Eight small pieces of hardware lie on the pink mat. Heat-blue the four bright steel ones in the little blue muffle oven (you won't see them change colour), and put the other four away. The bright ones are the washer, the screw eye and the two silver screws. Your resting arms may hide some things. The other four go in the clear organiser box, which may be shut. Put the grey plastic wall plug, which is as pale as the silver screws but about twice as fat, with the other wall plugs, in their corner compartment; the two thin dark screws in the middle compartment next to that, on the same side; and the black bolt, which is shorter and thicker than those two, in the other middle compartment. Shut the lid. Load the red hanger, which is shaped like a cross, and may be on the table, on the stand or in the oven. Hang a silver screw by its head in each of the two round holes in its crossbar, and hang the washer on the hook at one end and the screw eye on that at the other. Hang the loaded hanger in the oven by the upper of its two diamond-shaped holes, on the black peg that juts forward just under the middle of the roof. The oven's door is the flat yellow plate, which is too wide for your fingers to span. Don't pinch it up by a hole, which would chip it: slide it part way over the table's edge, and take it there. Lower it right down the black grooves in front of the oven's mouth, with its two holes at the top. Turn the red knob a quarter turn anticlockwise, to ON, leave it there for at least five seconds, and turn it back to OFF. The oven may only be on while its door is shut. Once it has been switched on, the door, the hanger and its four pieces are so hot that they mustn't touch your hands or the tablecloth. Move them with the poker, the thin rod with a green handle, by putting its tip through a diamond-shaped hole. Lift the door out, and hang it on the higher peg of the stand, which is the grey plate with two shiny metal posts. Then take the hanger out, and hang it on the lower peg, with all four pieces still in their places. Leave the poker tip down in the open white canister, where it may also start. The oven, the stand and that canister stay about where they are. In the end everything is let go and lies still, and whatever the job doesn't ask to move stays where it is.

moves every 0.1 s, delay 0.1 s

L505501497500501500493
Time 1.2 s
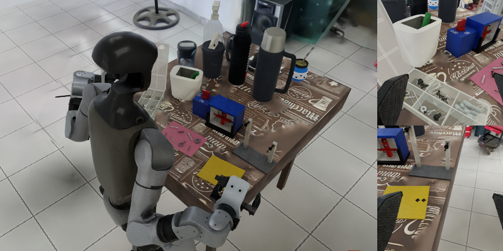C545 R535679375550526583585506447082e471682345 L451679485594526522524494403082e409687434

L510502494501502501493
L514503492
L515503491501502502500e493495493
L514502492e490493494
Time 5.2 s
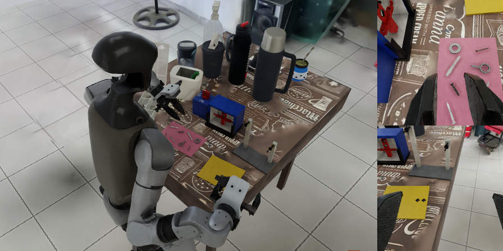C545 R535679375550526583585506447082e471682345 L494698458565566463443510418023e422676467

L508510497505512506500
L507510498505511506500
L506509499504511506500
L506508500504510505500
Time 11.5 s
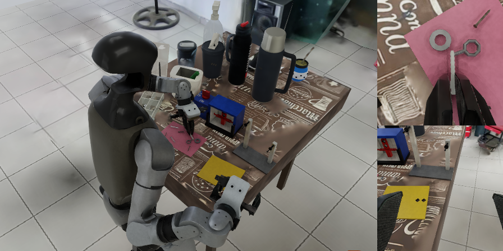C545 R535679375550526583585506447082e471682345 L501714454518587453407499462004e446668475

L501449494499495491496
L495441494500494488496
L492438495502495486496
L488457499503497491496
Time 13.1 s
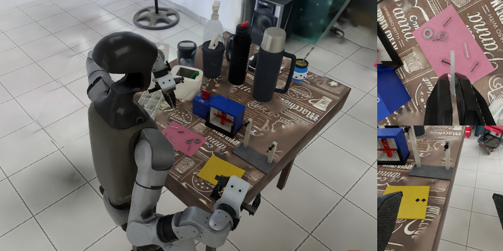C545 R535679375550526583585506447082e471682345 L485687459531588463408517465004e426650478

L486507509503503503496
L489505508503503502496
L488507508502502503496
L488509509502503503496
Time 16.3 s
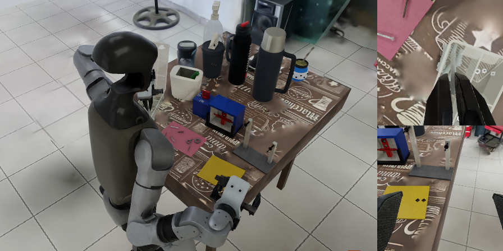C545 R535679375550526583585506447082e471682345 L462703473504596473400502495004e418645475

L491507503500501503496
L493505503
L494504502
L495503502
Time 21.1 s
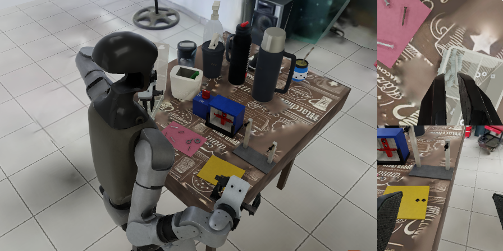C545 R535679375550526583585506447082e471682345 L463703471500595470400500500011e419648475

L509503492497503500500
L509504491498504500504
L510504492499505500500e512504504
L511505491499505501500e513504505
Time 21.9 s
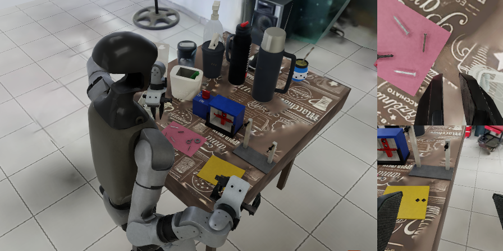C545 R535679375550526583585506447082e471682345 L471706464497593465401501511014e427654478

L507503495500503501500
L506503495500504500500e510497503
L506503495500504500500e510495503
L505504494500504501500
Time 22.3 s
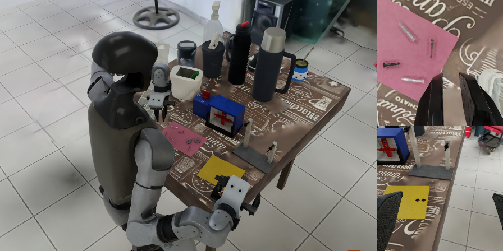C545 R535679375550526583585506447082e471682345 L473706462495594465401501516014e430655478

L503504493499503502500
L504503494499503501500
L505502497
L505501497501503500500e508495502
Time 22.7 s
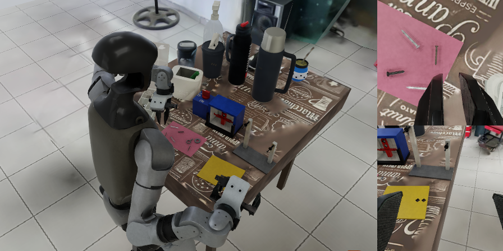C545 R535679375550526583585506447082e471682345 L474708460493593464402500520014e433655479

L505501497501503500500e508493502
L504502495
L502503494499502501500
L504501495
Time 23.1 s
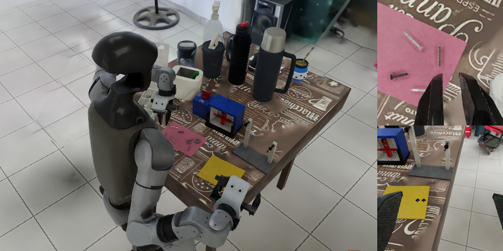C545 R535679375550526583585506447082e471682345 L476708459491594466403499523014e435654479

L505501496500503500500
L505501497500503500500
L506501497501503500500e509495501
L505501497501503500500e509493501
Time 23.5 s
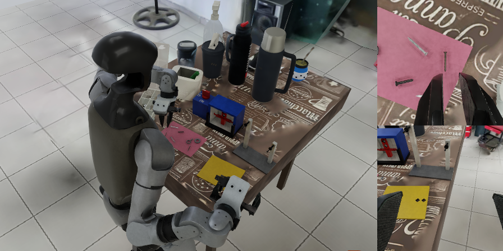C545 R535679375550526583585506447082e471682345 L477709458490593466403499525014e437655479

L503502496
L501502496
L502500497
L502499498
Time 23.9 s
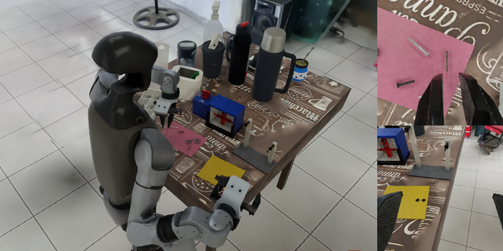C545 R535679375550526583585506447082e471682345 L478710457488594467404498527014e439654480

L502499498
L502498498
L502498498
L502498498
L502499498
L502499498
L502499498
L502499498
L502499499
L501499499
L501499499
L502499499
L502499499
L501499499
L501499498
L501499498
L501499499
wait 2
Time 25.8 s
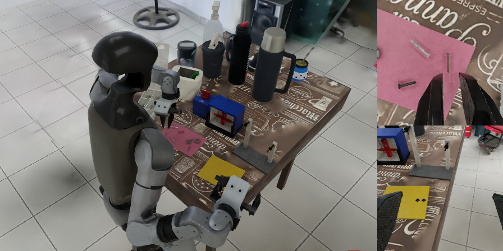C545 R535679375550526583585506447082e471682345 L478709457489594467404498528014e440654480

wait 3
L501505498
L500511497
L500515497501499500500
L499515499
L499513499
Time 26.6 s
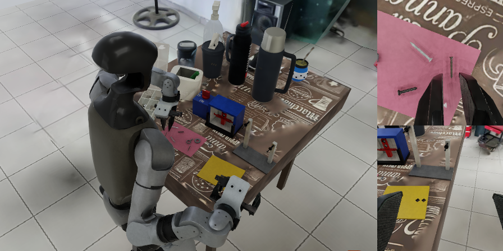C545 R535679375550526583585506447082e471682345 L478712456489593466404499527014e440655479

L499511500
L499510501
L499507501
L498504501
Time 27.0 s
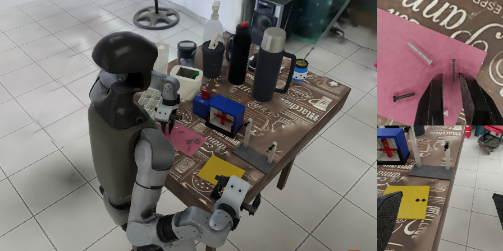C545 R535679375550526583585506447082e471682345 L478716456490594467404499526014e441656479

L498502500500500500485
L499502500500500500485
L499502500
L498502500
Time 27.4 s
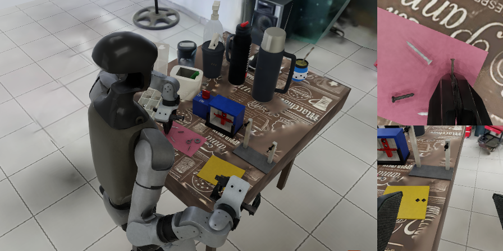C545 R535679375550526583585506447082e471682345 L478716456490594467404499526001e440656479

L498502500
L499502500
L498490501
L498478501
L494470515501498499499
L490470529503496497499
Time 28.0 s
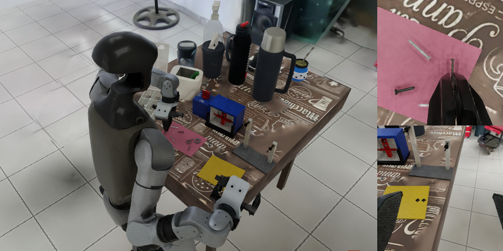C545 R535679375550526583585506447082e471682345 L478712457490594467403499526001e439654479

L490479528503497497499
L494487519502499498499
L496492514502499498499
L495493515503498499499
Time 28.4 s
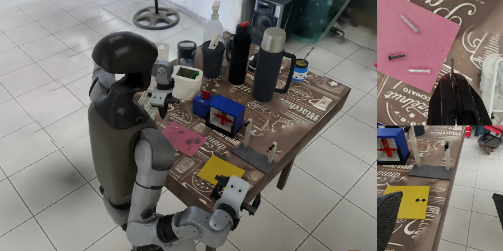C545 R535679375550526583585506447082e471682345 L475705465494595470403501522001e434649479

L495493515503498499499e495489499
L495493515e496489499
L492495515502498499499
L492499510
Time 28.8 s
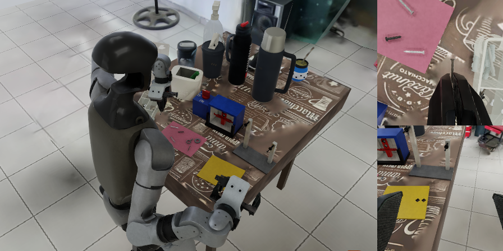C545 R535679375550526583585506447082e471682345 L473702471496596474402502521001e432646479

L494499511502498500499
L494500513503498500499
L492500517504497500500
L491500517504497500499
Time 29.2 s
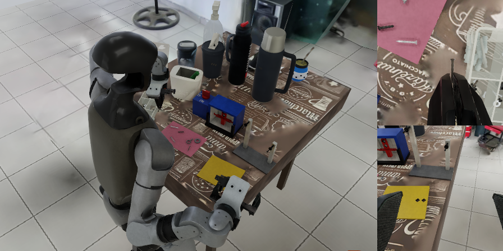C545 R535679375550526583585506447082e471682345 L471701475497597476402502518001e430645479

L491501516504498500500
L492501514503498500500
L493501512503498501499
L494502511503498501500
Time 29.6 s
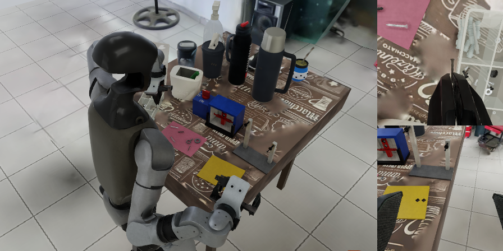C545 R535679375550526583585506447082e471682345 L469701480499598479401502516001e429644478

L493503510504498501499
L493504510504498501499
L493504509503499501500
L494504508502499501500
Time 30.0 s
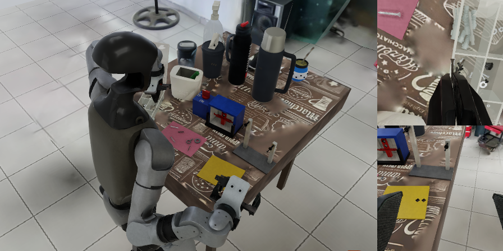C545 R535679375550526583585506447082e471682345 L468701483499599483401501515001e428643478

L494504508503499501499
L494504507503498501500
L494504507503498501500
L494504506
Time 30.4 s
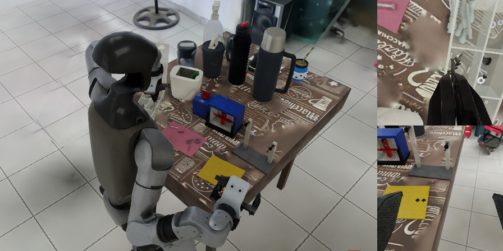C545 R535679375550526583585506447082e471682345 L467702485499599485401501514001e427644478

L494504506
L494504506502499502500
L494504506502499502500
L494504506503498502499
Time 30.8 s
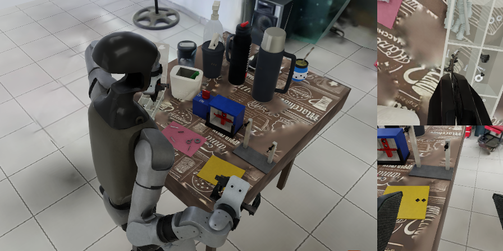C545 R535679375550526583585506447082e471682345 L466703486499599487401501514001e427644478

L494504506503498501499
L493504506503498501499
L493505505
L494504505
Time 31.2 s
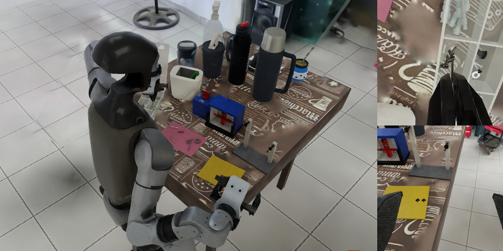C545 R535679375550526583585506447082e471682345 L465704488499599489401500512001e426643478

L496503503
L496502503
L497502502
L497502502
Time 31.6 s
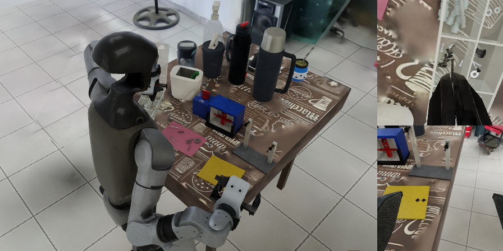C545 R535679375550526583585506447082e471682345 L464704488499599490401500512001e426644478

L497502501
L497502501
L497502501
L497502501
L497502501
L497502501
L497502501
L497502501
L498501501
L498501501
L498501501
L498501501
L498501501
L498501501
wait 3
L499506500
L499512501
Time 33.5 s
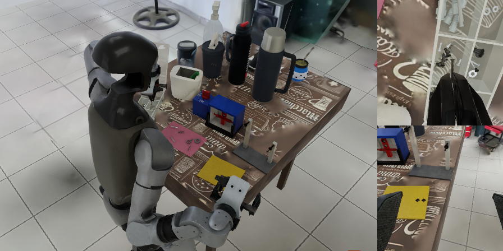C545 R535679375550526583585506447082e471682345 L464705488498599490401499512001e426644478

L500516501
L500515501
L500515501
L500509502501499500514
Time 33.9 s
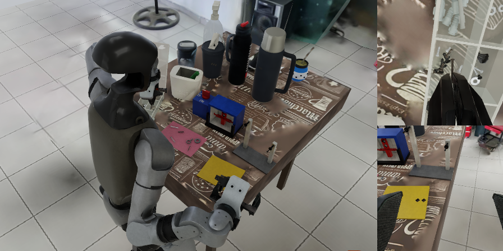C545 R535679375550526583585506447082e471682345 L463710488498599490401499512001e427646478

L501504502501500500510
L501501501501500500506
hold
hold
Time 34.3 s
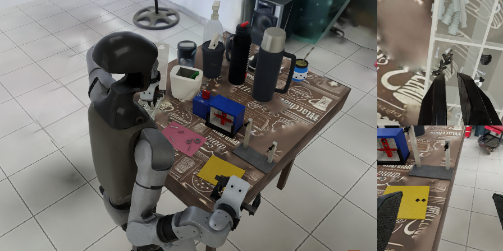C545 R535679375550526583585506447082e471682345 L463712489497600491401499512010e428646478

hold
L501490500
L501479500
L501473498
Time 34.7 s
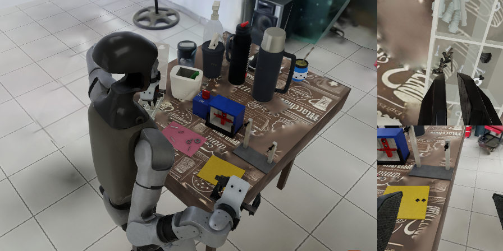C545 R535679375550526583585506447082e471682345 L463710489497600492401498511010e427646478

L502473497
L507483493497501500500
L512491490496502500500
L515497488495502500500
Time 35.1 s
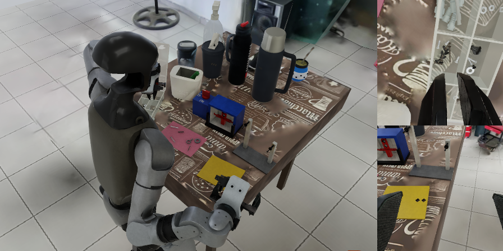C545 R535679375550526583585506447082e471682345 L464703488497599490401498512010e426643478

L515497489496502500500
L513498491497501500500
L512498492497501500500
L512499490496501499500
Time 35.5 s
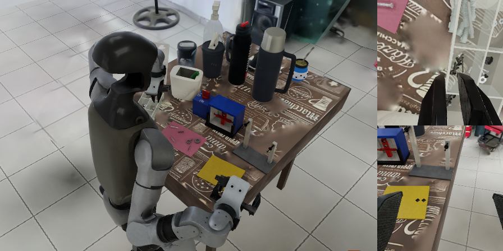C545 R535679375550526583585506447082e471682345 L468703484495599486401497515010e430645479

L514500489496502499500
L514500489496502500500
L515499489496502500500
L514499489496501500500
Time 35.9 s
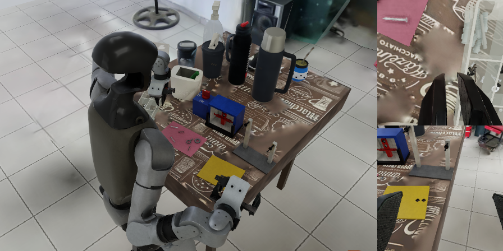C545 R535679375550526583585506447082e471682345 L472704480493598482402497519010e433646479

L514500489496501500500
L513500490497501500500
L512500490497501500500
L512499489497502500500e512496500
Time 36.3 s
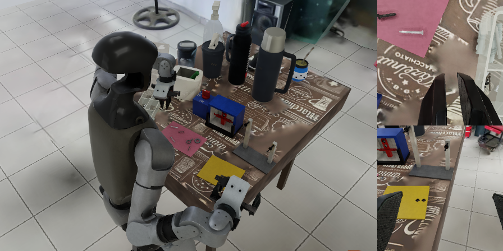C545 R535679375550526583585506447082e471682345 L477705476492597478402497521010e438648480

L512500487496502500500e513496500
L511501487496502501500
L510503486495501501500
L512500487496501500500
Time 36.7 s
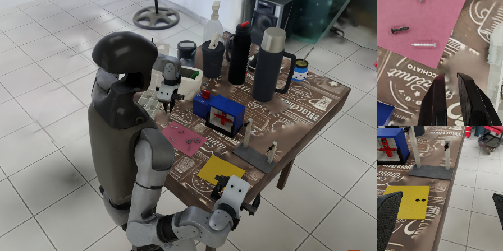C545 R535679375550526583585506447082e471682345 L480705472490596474403496524010e442648480

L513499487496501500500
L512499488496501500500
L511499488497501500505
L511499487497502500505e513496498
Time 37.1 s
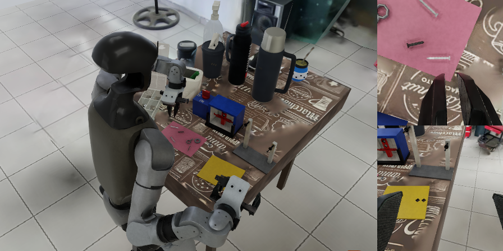C545 R535679375550526583585506447082e471682345 L484706467489595470404497526011e446649479

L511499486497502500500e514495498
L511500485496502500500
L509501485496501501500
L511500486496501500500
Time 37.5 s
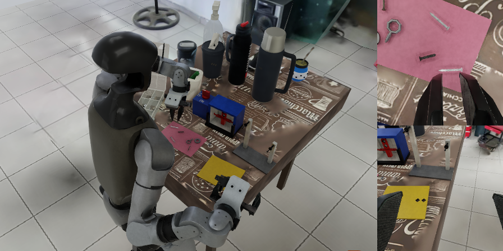C545 R535679375550526583585506447082e471682345 L486707463486593467404496529015e450649479

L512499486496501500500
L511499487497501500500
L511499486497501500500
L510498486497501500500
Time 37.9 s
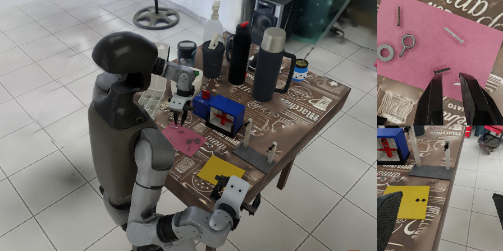C545 R535679375550526583585506447082e471682345 L490708458485592464405496531015e454650477

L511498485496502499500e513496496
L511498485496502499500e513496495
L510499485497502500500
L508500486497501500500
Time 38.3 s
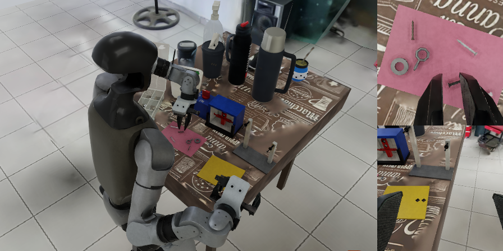C545 R535679375550526583585506447082e471682345 L492708453483591461406497534015e458650476

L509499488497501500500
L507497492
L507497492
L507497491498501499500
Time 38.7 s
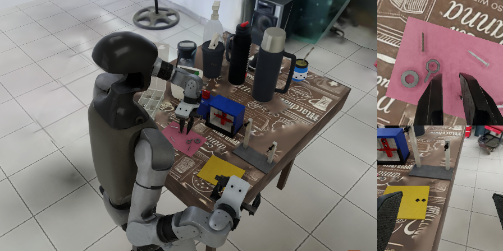C545 R535679375550526583585506447082e471682345 L494709449482589459406497535015e461651474

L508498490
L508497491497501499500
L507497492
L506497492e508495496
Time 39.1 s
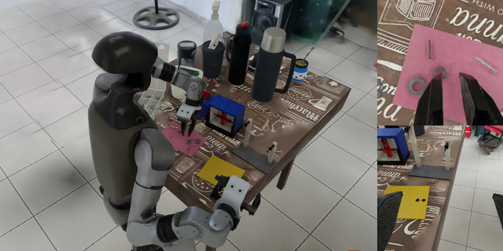C545 R535679375550526583585506447082e471682345 L496709446481589458407497536015e463652473

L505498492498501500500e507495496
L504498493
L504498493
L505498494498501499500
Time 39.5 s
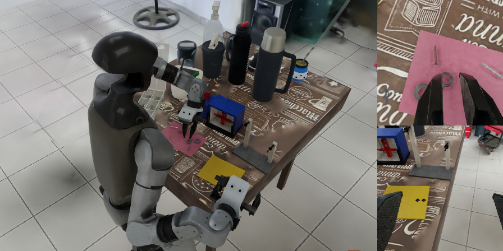C545 R535679375550526583585506447082e471682345 L497709444480588457407497537015e465652472

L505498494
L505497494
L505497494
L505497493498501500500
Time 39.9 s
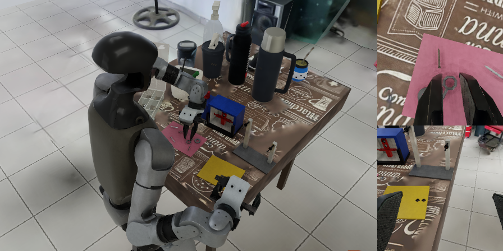C545 R535679375550526583585506447082e471682345 L497710443480588456407497538015e466652472

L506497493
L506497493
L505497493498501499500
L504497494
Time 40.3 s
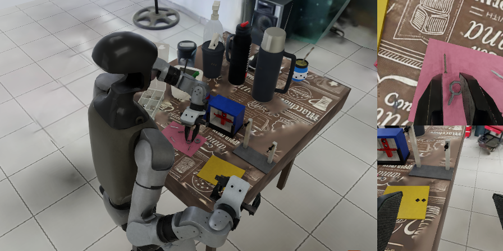C545 R535679375550526583585506447082e471682345 L499710441479587455408498539015e467652470

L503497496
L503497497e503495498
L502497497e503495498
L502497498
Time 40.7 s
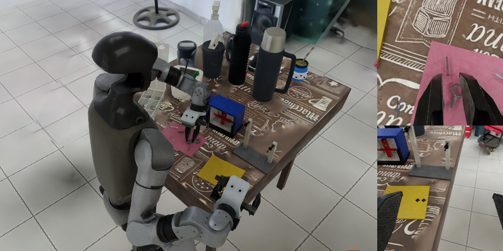C545 R535679375550526583585506447082e471682345 L499710440479587455408498539015e468652470

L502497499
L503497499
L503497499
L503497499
